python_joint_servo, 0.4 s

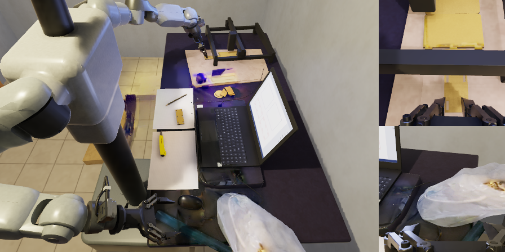R joints 44 -62 -106 138 41 -19 -17, 301 -331 202, 80 22 -56, 27 -96 1, 89. L joints 38 -23 -3 -36 -39 33 40, 417 768 25, 43 6 -90, 14 -99 0, 25. Camera 345 -538 901, -2 62 -78, 100 3 0
right.servo_j([0.761, -1.079, -1.847, 2.416, 0.719, -0.331, -0.302])
right.gripper.move(0.089)
left.servo_j([0.667, -0.398, -0.055, -0.637, -0.683, 0.584, 0.699])
left.gripper.move(0.025)

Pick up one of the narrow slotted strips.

left.servo_j([0.659, -0.398, -0.054, -0.631, -0.682, 0.581, 0.701])
